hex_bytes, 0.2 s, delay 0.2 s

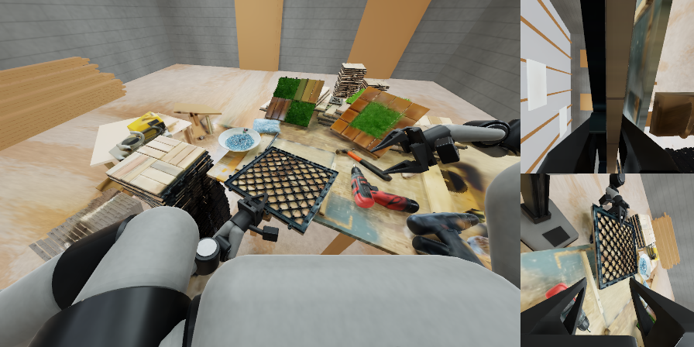R 337 286 323, -79 62 0, -52 -66 55, 68. L 15 431 297, 61 7 79, -1 100 -9, 23. Base. Camera 516, 0 72 69, 100 0 0

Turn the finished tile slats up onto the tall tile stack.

81E84D7D47ED8017F941B7AB7827B68028B2803FFF800800800
